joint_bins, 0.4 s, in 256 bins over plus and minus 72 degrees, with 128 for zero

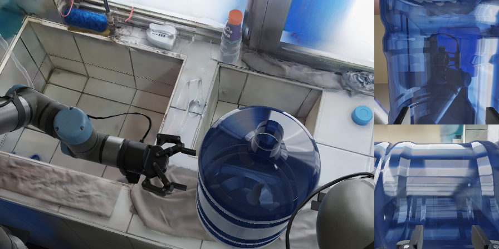R joints -132 -118 -99 -144 136 -91, 284 -478 401, 0 100 0, 0 0 -100, 60. L joints -105 -97 -129 -129 -14 -5, 284 -176 402, 0 -100 0, 100 0 0, 87. Camera -93 -261 1452, 42 11 -90, 25 -97 0

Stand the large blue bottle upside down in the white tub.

131 131 124 129 131 128 175 123 125 132 126 123 129 255
